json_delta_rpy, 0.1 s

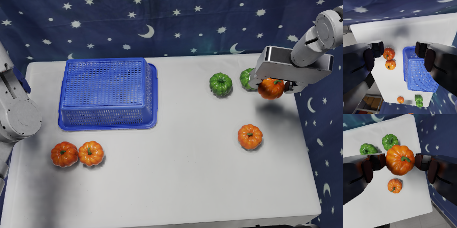R 518 -326 156, 27 -11 -96, -31 -95 3, 79. L 480 439 196, -13 -5 -99, 98 -14 -12, 101. Camera 66 21 1018, 40 -3 -92, -7 -100 0

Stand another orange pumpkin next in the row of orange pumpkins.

{"right": {"position": {"x": -7.2, "y": 27.0, "z": 5.1}, "rotation": {"roll": 0.1, "pitch": 1.2, "yaw": 6.2}, "grip": 0.77}}
